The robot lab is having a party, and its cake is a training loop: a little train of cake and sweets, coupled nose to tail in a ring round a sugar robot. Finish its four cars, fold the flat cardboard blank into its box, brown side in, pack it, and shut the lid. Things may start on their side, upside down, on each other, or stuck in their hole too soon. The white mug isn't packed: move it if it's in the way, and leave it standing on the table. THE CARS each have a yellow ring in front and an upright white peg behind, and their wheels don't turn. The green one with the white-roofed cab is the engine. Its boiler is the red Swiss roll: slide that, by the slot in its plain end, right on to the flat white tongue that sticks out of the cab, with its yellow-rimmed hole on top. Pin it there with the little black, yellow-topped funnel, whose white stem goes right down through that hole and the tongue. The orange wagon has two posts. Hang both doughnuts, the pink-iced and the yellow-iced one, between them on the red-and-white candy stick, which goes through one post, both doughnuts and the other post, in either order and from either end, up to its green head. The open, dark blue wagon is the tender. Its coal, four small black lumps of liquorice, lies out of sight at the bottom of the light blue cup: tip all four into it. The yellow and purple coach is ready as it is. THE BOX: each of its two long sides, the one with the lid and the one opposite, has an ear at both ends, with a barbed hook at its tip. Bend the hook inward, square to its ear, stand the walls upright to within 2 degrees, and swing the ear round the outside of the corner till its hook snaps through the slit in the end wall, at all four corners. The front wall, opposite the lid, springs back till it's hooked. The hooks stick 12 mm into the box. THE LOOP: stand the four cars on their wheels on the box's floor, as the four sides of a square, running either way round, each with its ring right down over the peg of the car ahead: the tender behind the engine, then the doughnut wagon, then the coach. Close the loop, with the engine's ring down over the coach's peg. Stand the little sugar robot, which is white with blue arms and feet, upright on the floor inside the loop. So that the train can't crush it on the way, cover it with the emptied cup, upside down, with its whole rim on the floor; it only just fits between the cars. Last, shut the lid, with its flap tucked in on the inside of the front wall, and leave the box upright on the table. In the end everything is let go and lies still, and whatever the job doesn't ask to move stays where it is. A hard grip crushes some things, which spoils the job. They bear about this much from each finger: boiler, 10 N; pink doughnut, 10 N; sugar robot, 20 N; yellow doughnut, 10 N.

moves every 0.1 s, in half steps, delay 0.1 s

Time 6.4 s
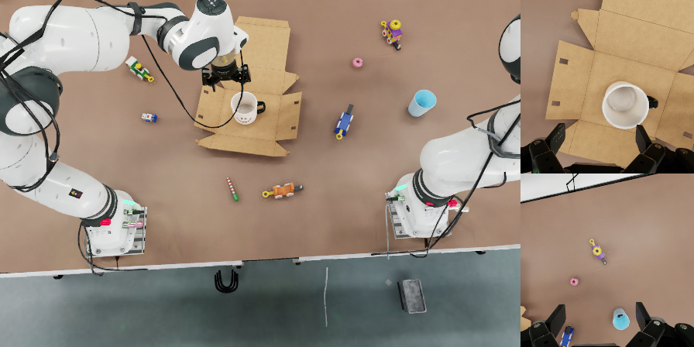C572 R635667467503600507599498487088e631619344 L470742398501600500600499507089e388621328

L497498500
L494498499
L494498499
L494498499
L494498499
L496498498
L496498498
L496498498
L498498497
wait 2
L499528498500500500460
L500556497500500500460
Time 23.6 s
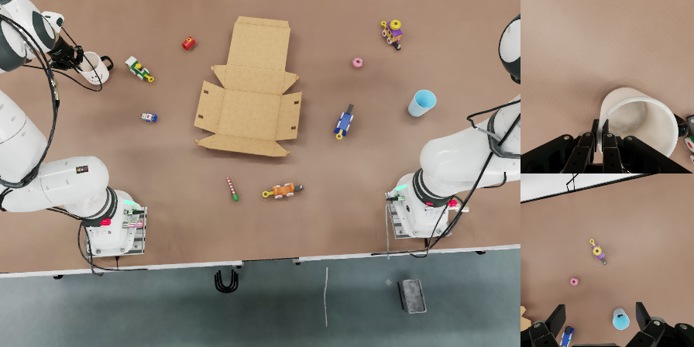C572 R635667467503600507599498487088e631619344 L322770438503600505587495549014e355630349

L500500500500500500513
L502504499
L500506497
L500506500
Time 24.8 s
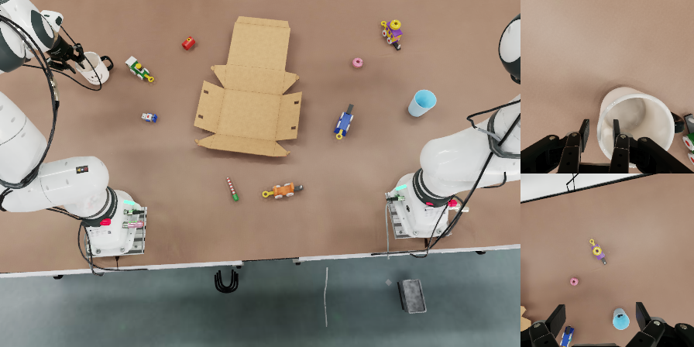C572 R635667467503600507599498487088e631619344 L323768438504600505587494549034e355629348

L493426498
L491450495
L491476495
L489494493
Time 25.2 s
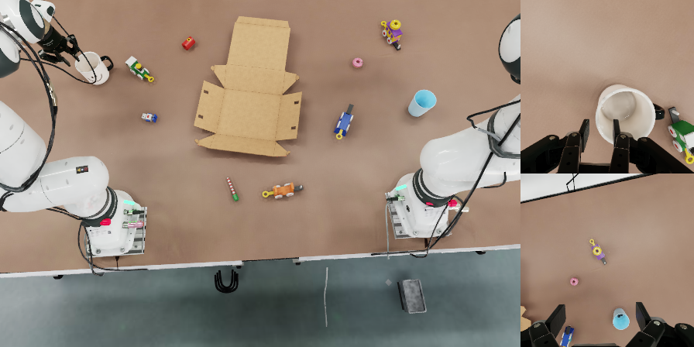C572 R635667467503600507599498487088e631619344 L323758438505600506587493549034e357625343

L489500493495500504500
L489500493495500504500
L489500496
L492500499
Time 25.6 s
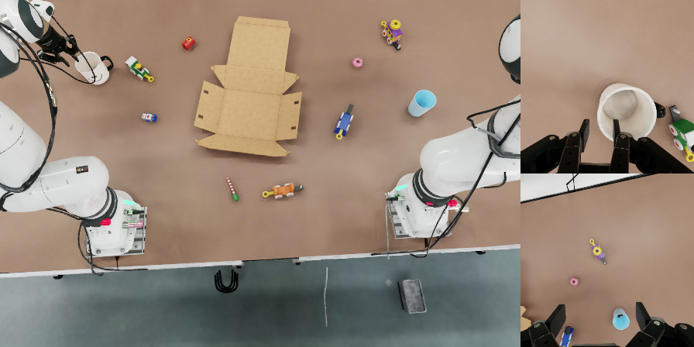C572 R635667467503600507599498487088e631619344 L323757437505600505587493548034e357625342

L497498502
L499498506
L502498506
L499498506
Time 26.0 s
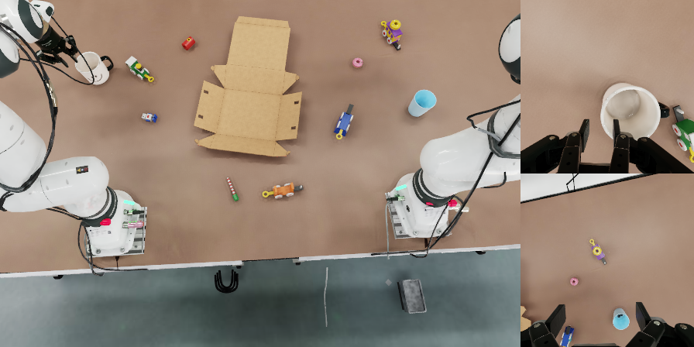C572 R635667467503600507599498487088e631619344 L322757437504600504587495549034e357625342

L498500504
hold
hold
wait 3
L526492510496494498523
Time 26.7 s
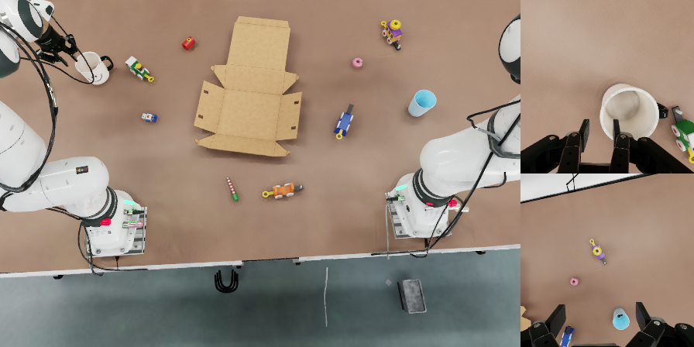C572 R635667467503600507599498487088e631619344 L322757437503600504587495549034e357625342

L552478518492488496523
L563472522491486495521
L576478530489482493507
L583488529488480491500
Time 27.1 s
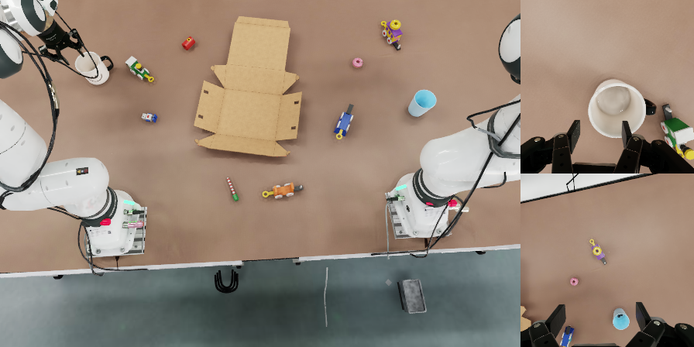C572 R635667467503600507599498487088e631619344 L328754439505600500584495554056e358625343

L580498529488480491500
L586506532488480491500
L590510534489478489500
L587510534489478489500
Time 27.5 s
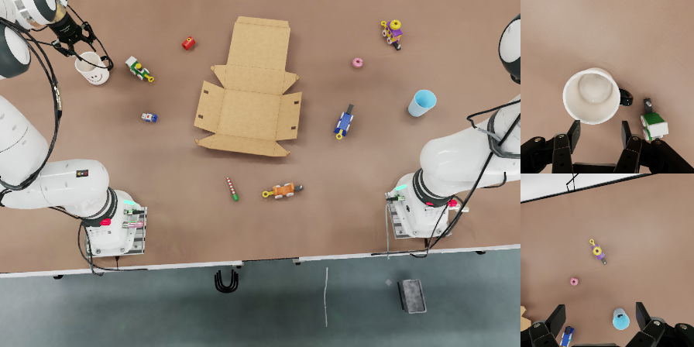C572 R635667467503600507599498487088e631619344 L338753442507600495579497562056e361626345

L592510537489478486500
L592510537491478485500
L588510535491478485500
L568508529493482488500
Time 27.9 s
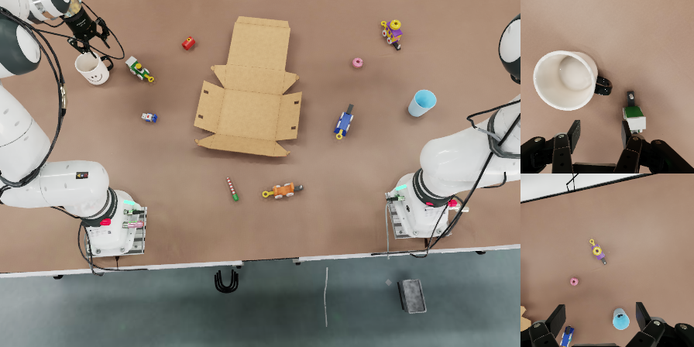C572 R635667467503600507599498487088e631619344 L350754446511599489572500570056e363629350

L557514524496486488500
L550516522496488488500
L548516519496488488500
L543516517497490490500
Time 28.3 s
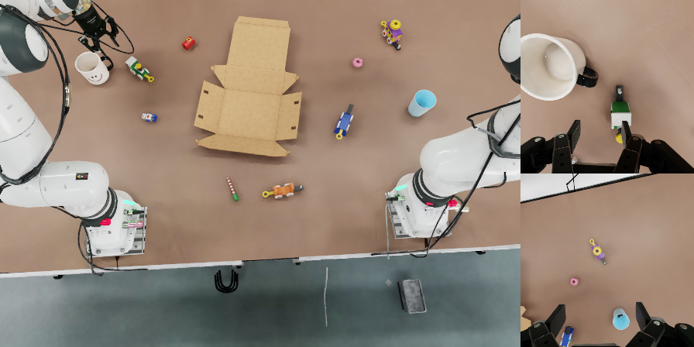C572 R635667467503600507599498487088e631619344 L359756449514598486566501575056e364632354

L541512517500492490500
L539510515500492490500
L537508515500492490500
L537508515500492490500
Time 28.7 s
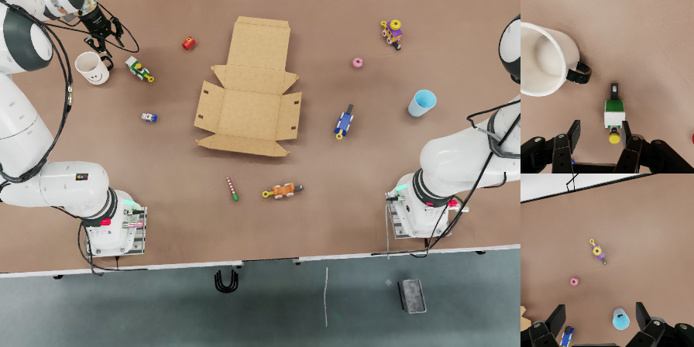C572 R635667467503600507599498487088e631619344 L362759450515598484564502577056e365634356

L535508513499492488500
L531506511500494490500
L526502510500496490500
L523500510501496492500
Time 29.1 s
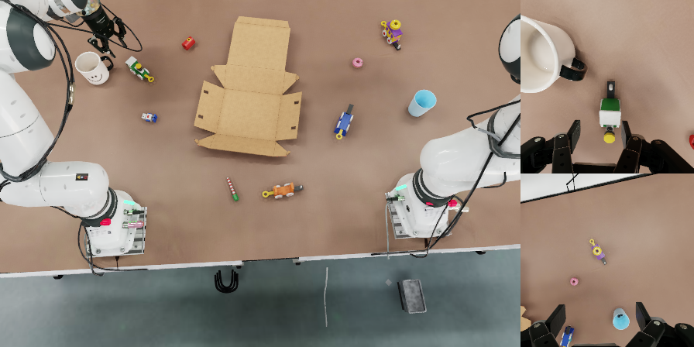C572 R635667467503600507599498487088e631619344 L364760450516597484562503578056e365635358

L522498508503496490500
L522498508503496490500
L522498506503496490500
L516498505502498493500
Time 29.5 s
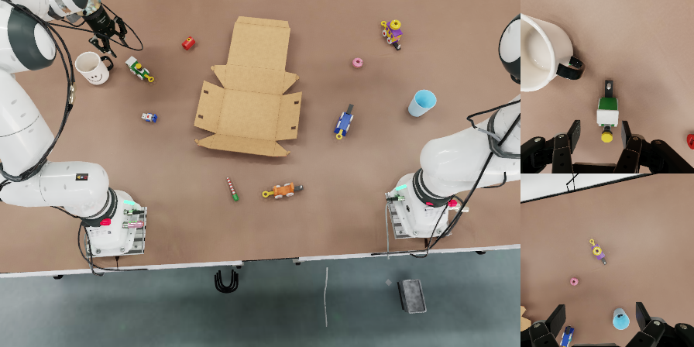C572 R635667467503600507599498487088e631619344 L365760451518597484561502579056e365635358

L508498504
hold
hold
hold
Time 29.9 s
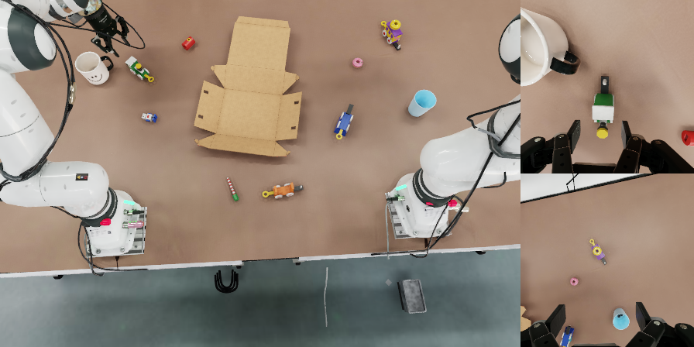C572 R635667467503600507599498487088e631619344 L367760451520597484560500580056e365635358

hold
hold
hold
hold
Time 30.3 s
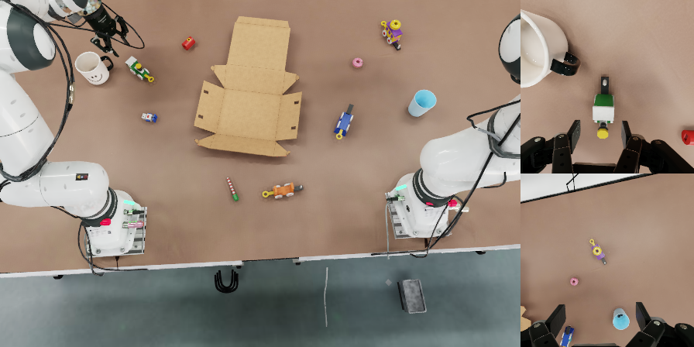C572 R635667467503600507599498487088e631619344 L367760452521597484561500580056e365635358

L508524497
L511542494
L513556490
L510552487
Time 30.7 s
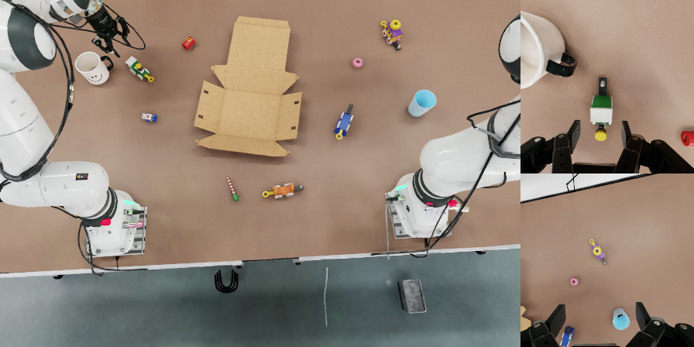C572 R635667467503600507599498487088e631619344 L367761452521597485561499580056e365636358

L509546485
L506536485
L506530485
L506524485
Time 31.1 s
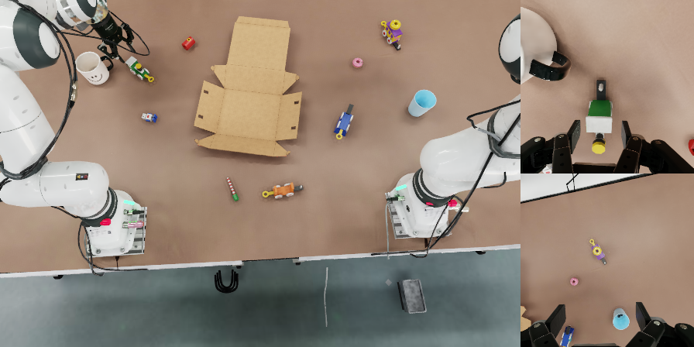C572 R635667467503600507599498487088e631619344 L369769452521597485561499580056e365638361

L505520486
L505520486
L505520486
L506522488
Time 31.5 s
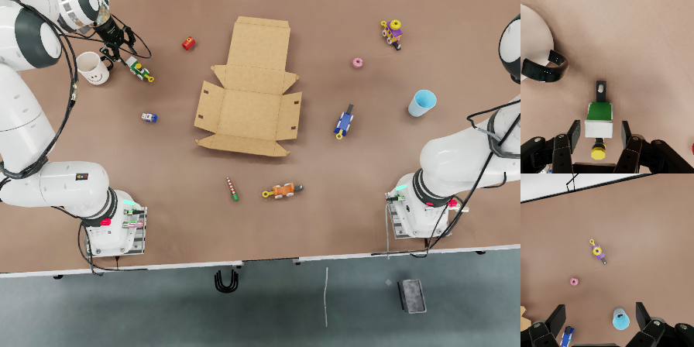C572 R635667467503600507599498487088e631619344 L369772451521597485561499580056e365639362

L506518488
L504512489
L503508488
L501504489
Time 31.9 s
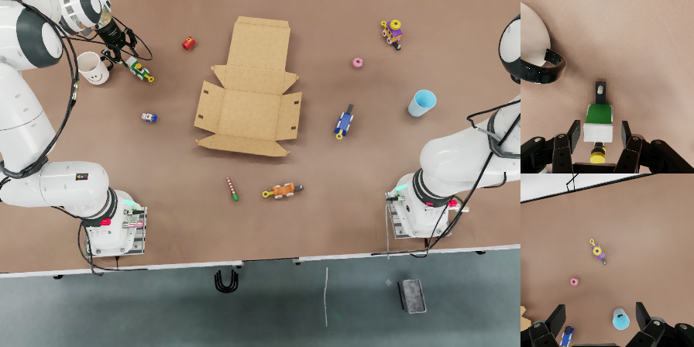C572 R635667467503600507599498487088e631619344 L370774451521597485561499580056e365640363

L501502489
L503502490
L503500490
L502498493
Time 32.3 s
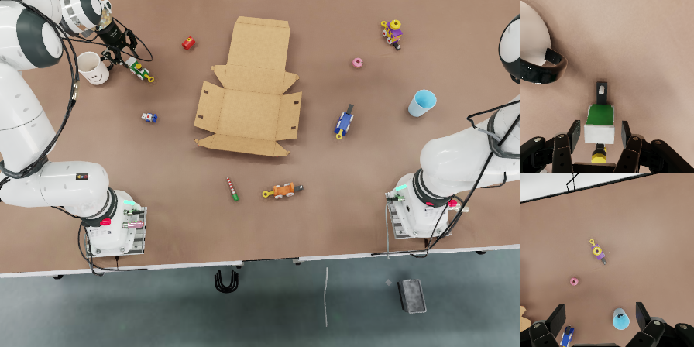C572 R635667467503600507599498487088e631619344 L370775450521597485561499580056e365640363

L502494496
L500492497
L498492497
L496494498
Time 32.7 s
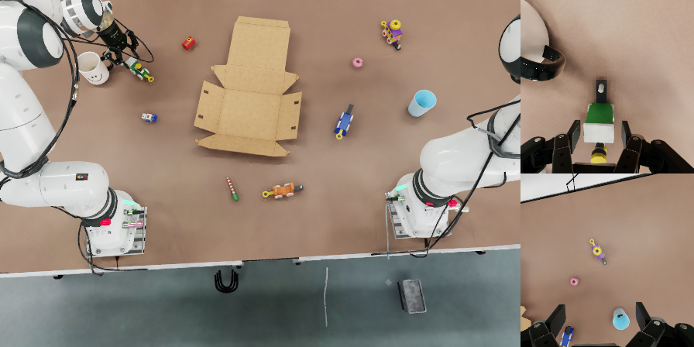C572 R635667467503600507599498487088e631619344 L370775450521597485561499579056e365640363

L496496498
hold
hold
hold
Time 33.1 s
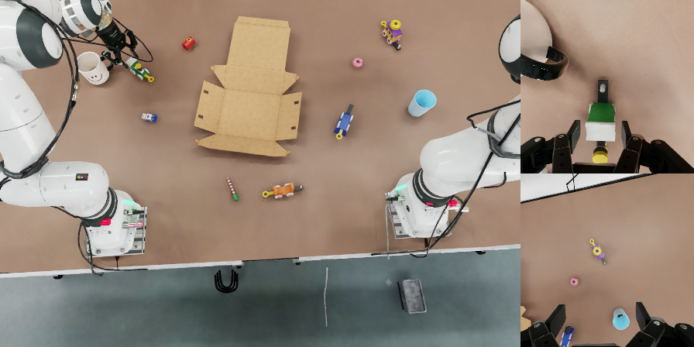C572 R635667467503600507599498487088e631619344 L370774449520597485561499580056e366639362

hold
L500502500499502498460
L500502500499502498460
L500502500499502498460
L500502500497500500463
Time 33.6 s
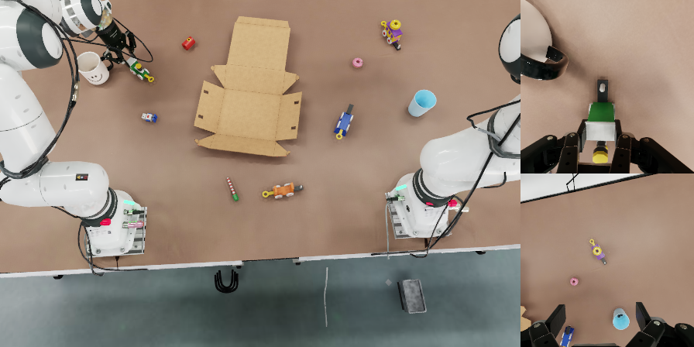C572 R635667467503600507599498487088e631619344 L370774449520597485561499579037e366639362

L500502500497500500463
L500502500497500500463
hold
hold
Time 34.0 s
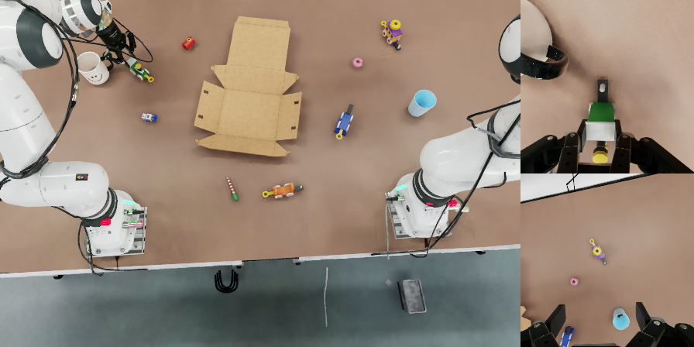C572 R635667467503600507599498487088e631619344 L370774449521597484561500579037e366639362

L498502504
L499502506
L498502507
L498502507
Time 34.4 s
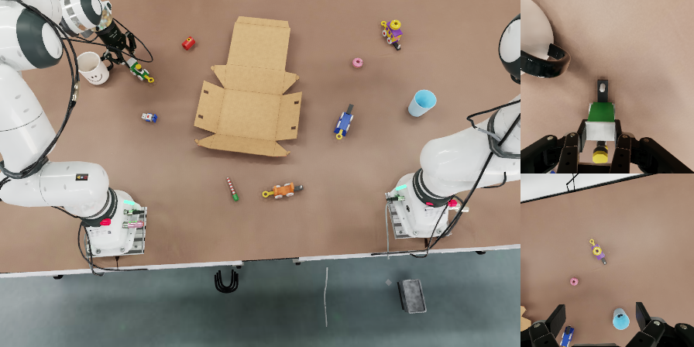C572 R635667467503600507599498487088e631619344 L370774448521596484561500579037e366639362

L498502507
L499502506
L498502504
hold
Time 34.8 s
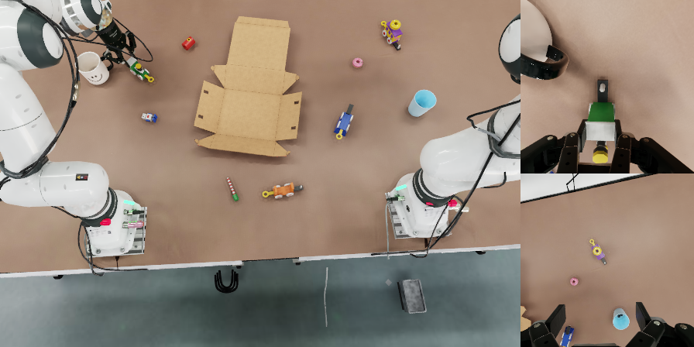C572 R635667467503600507599498487088e631619344 L370774449521596484561500579037e366640363

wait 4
R478520492496500501500 L499476498
R458540482493502501500 L500450500
R439558474490502503500 L500426497
R427570468488504504500 L519410488501506502490
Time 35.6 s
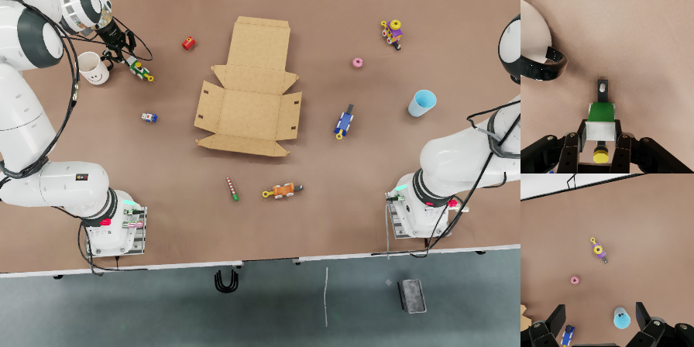C572 R633670466503600505599498488088e631619344 L370773450521596484561500579037e366639362

R424572468488504504500 L536402477501510502490
R425570465490506503500 L551402465501516502490
R425568465491506505500 L568418454501520504490
R425568465489506506500 L580436446501524504490
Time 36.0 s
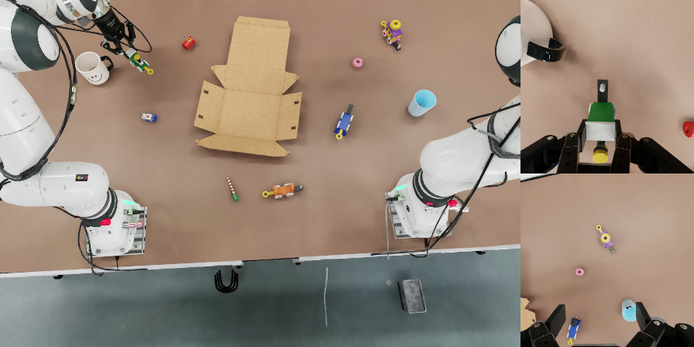C572 R622680462503600499599497487088e629619344 L375761450522596483564499577037e367635358

R425566465491506507500 L585450439501526504490
R446548473492506506500 L560466446501520504490
R446548473494506505500 L557470446501520504490
R441550473492506506500 L557472446501522504490
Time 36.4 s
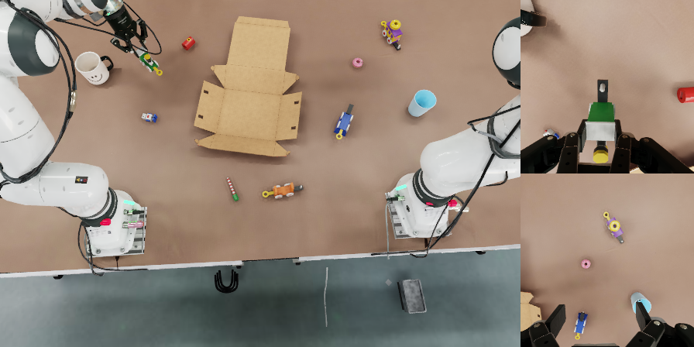C572 R613689458502600493599497486088e628619344 L387756446520596481572499569037e371632354

R430560471491506507500 L569470442501526504490
R444548477492504506500 L553472451502522506490
R442552477492504506500 L558472450504522505490
R437556478492506506500 L561474448504524505490
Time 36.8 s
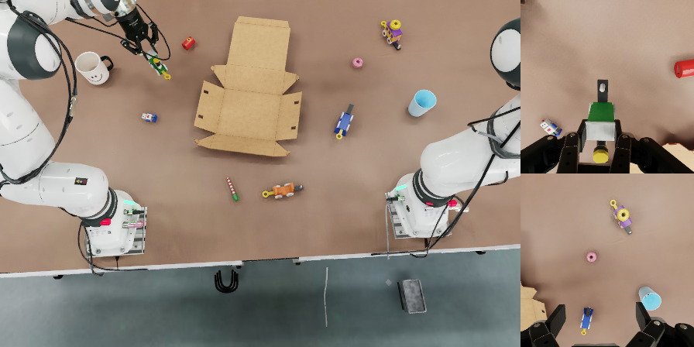C572 R606695454501599489599497485088e627619344 L396754442518596479578499563037e373630352

R429564474491506507500 L570474443502528503490
R444552480492506506500 L550476451502522503490
R441554480491506505500 L555478450504524505490
R437556478491506505500 L556480449504526505490
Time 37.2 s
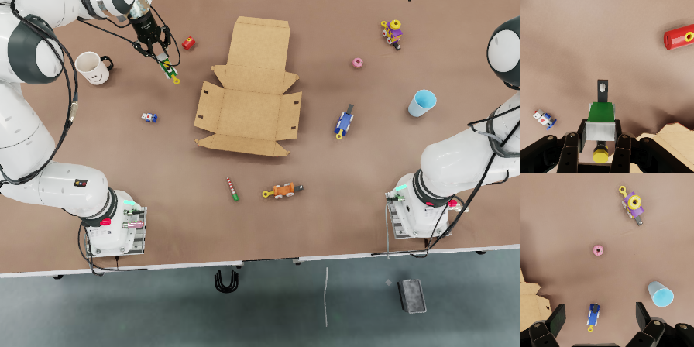C572 R598703450499599485599498484088e626619345 L408753437516596477584499555037e376629350

R429562474489506506500 L567480443504530505490
R443550479492506506500 L549482452502524503490
R440552478492506506500 L553482451502524503490
R439554477491506505500 L553484451502526503490
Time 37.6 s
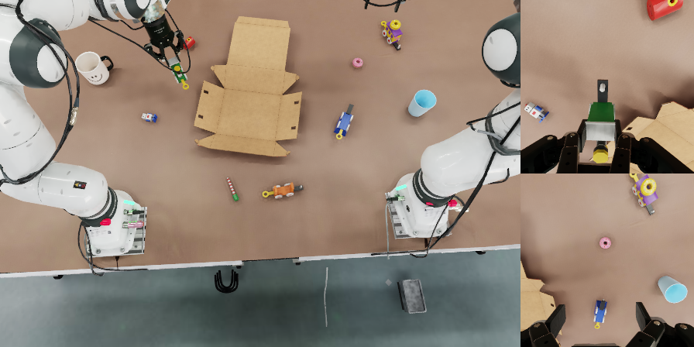C572 R590710448498598481599498483088e624620347 L418752433514596476588499547037e379628348

R431562473489506506500 L564484448504530505490
R443550479491506505500 L547484456504524505490
R440554478491506505500 L553488457504524505490
R437556478489508506500 L557490456504526505490
